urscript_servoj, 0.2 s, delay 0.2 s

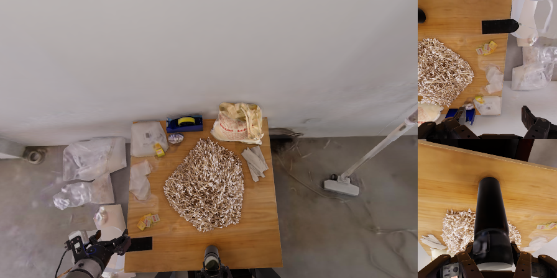R joints 147 -107 145 -162 -121 38, 218 22 196, 70 12 -71, -18 98 0, 61. L joints 71 -126 113 -103 -83 -16, 374 358 405, 46 -2 -89, 1 100 -2, 88. Camera 467 25 1280, 25 -1 -97, -3 -100 0
servoj([2.5682, -1.8610, 2.5246, -2.8219, -2.1060, 0.6657]) # right
rq_move(77) # right
servoj([1.2429, -2.1999, 1.9661, -1.7951, -1.4413, -0.2849]) # left
rq_move(0) # left

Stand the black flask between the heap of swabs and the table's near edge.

servoj([2.5691, -1.8486, 2.5303, -2.8381, -2.1058, 0.6661]) # right
rq_move(193) # right
